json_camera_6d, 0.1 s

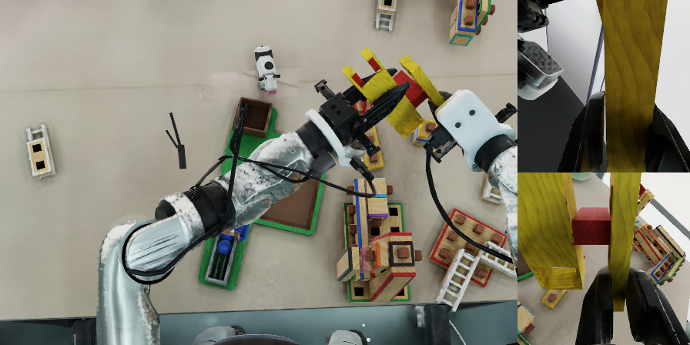R 237 -92 746, -38 -63 67, 71 -67 -22, 12. L 160 -107 670, 81 -59 1, -52 -70 49, 21. Camera 928, 0 -31 -95
{"right": {"position": [0.237, -0.092, 0.746], "rotation": [-0.589, -0.397, -0.704, 0.713, -0.665, -0.222], "gripper": 0.012}, "left": {"position": [0.160, -0.107, 0.670], "rotation": [0.281, 0.397, 0.874, -0.518, -0.703, 0.486], "gripper": 0.021}}

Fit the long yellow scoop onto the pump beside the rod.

{"right": {"position": [0.238, -0.092, 0.746], "rotation": [-0.587, -0.400, -0.704, 0.717, -0.661, -0.222], "gripper": 0.000}, "left": {"position": [0.161, -0.107, 0.670], "rotation": [0.275, 0.398, 0.875, -0.521, -0.703, 0.483], "gripper": 0.041}}
